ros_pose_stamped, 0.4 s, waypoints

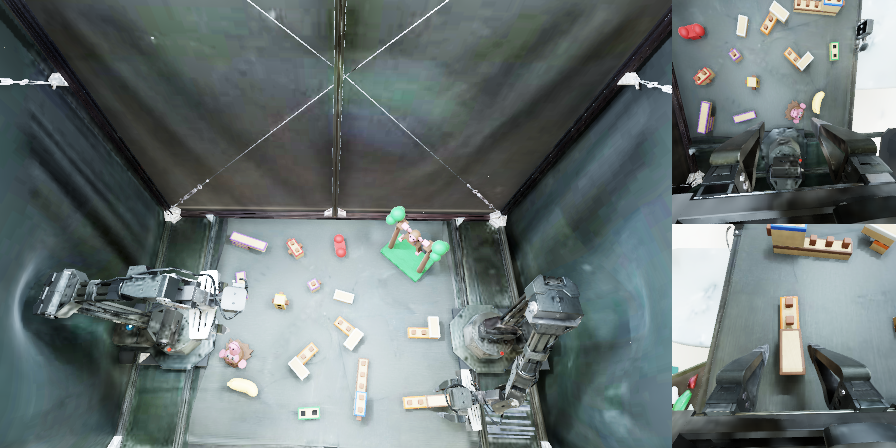R -185 -304 38, -6 71 -71, 100 7 -1, 52. L -5 258 315, 0 -33 -94, -100 0 0, 62. Camera -223 8 1241, 45 -1 -89, 1 -100 2
right_pose: {position: {x: -0.1847, y: -0.3045, z: 0.0379}, orientation: {x: -0.633, y: -0.672, z: -0.257, w: 0.284}}
right_gripper: {position: 0.0520}
left_pose: {position: {x: -0.0054, y: 0.2585, z: 0.3146}, orientation: {x: 0.697, y: -0.697, z: 0.118, w: 0.121}}
left_gripper: {position: 0.0618}

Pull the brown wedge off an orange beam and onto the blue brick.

right_pose: {position: {x: -0.1831, y: -0.2979, z: 0.0288}, orientation: {x: -0.634, y: -0.673, z: -0.262, w: 0.277}}
left_pose: {position: {x: -0.0054, y: 0.2584, z: 0.3145}, orientation: {x: 0.697, y: -0.697, z: 0.117, w: 0.120}}
